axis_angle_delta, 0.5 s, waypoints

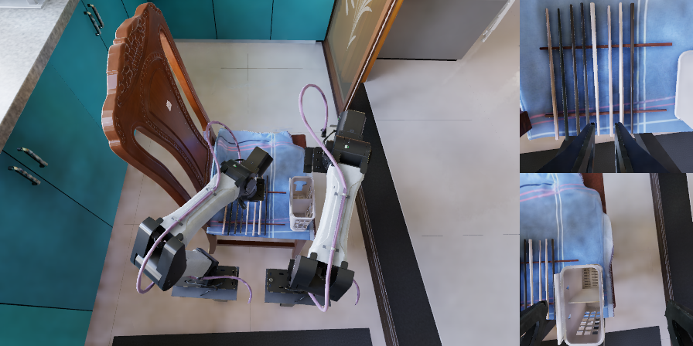R 282 -201 311, 46 -1 -89, -3 -100 0, 90. L 243 20 170, 29 -4 -96, -2 -100 4, 15. Camera -140 -36 970, 50 3 -87, 6 -100 0

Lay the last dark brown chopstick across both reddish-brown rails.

right position: 0.0 0.0 0.0
left position: -0.7 0.9 -0.2; rotation: 0.93 -0.13 0.34 2.7; gripper: 1.4
